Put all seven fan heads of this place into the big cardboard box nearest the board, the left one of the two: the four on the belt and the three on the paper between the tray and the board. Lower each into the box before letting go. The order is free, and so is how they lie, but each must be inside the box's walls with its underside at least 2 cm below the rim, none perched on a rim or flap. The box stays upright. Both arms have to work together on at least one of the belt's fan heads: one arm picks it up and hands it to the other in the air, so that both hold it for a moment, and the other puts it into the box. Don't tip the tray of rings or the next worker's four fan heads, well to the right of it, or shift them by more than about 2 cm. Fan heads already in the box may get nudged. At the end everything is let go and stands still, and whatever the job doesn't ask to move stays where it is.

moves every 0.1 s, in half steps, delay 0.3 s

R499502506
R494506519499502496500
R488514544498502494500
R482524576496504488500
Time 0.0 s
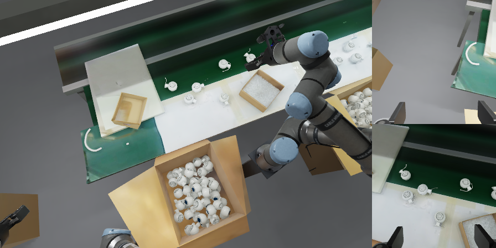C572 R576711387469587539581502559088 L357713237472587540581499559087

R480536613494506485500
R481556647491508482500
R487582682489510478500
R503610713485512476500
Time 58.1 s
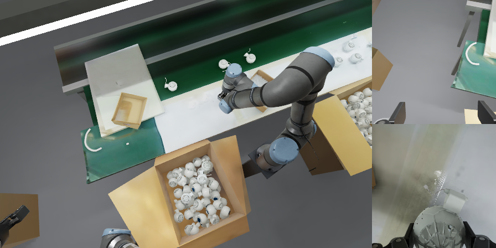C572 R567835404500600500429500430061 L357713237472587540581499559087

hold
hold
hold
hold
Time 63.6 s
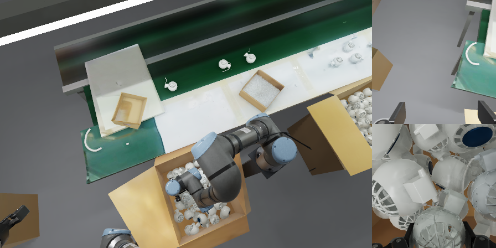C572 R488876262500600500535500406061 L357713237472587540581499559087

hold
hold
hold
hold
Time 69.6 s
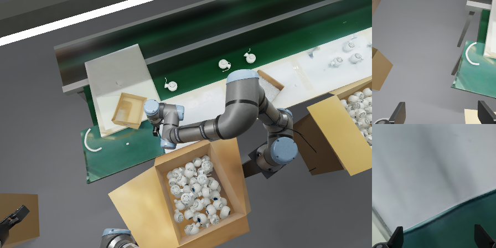C572 R464832357499600500488500401088 L357713237472587540581499559087

R550512703500526500500
R574514737500532500500
R592516744500532500500
R577512695500526500500
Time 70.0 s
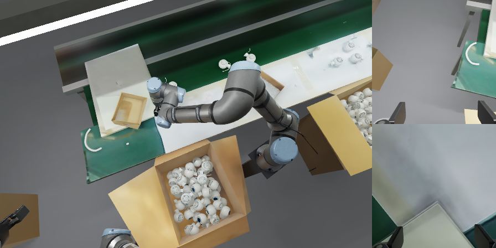C572 R467833387500600500475500403088 L357713237472587540581499559087

R582512681499524498500
R566510638499518498500
R550508595499512498500
R532506559500508500500
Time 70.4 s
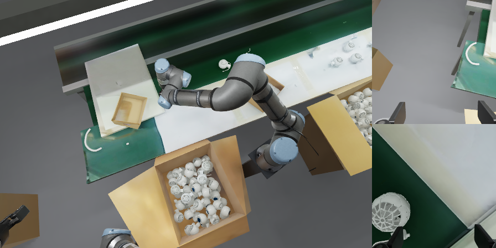C572 R476834414500600500463500407088 L357713237472587540581499559087

R519504531
R511504514
R506502508
R504502505
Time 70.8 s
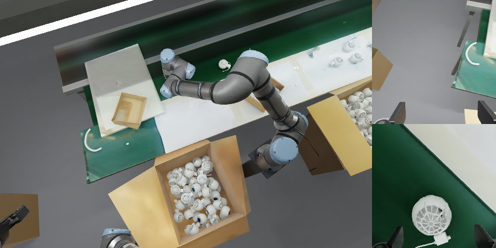C572 R482835427500600500457500409088 L357713237472587540581499559087

R504502502
hold
hold
hold
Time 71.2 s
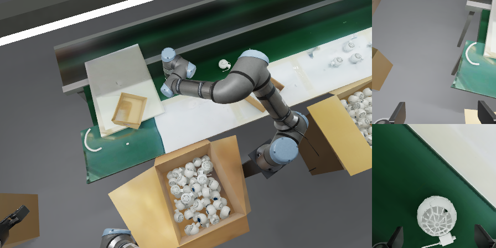C572 R483835428500600500457500410088 L357713237472587540581499559087

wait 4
R498510501
R498522501
R498534501
R498542501
R500546500
R500548500
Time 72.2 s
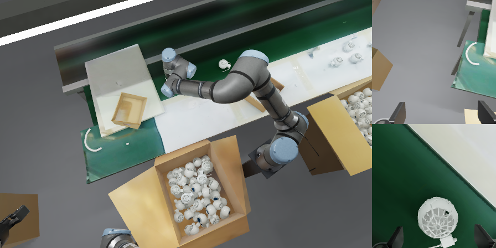C572 R483837428500600500457500410088 L357713237472587540581499559087

R500550500
R500550500
R500540500
R500532500
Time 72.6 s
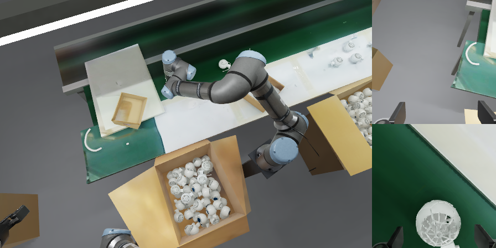C572 R483842428500600500457500410088 L357713237472587540581499559087

R500524500500500500460
R500520500500500500460
R500514500500500500460
R500508500
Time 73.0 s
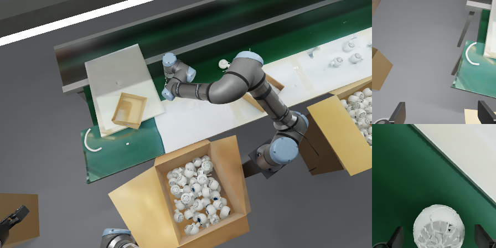C572 R483847428500600500457500410088 L357713237472587540581499559087

R500506500500500500460
R500502500500500500460
R500486500499500498460
R500474500499500498460
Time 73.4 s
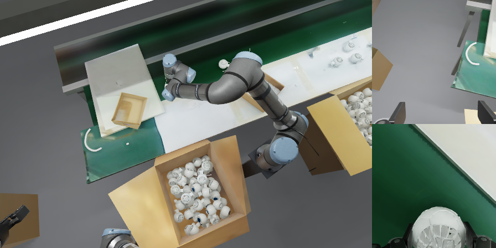C572 R483849428500600500457500410062 L357713237472587540581499559087

R502462499499500498460
R498452501
R496446501
R496444501
